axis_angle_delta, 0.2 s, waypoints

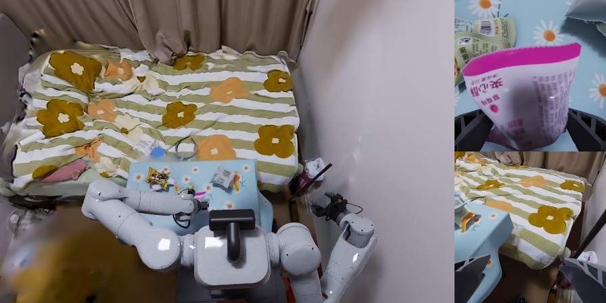R 250 -413 241, 75 31 -58, 37 -93 -2, 79. L 270 147 86, 30 -13 -95, 0 -99 13, 64. Camera -113 29 1383, 47 -3 -88, -3 -100 2

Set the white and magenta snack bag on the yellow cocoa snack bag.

left position: 0.0 -0.2 1.4; rotation: 0.25 0.34 0.91 0.2; gripper: 6.0
